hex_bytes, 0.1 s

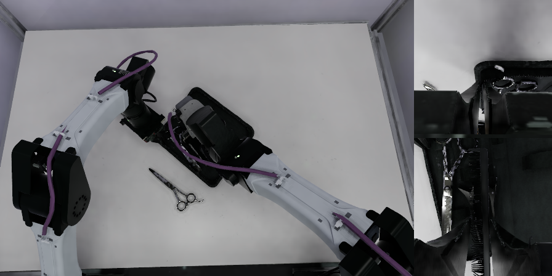R -9 700 193, -38 80 46, 75 -2 66, 22. L -132 745 220, 14 98 -14, 66 1 75, 2. Camera 761, 0 96 29, 100 0 0

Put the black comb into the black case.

7FC7EB8258037FB808FFF800800800800800800FFF
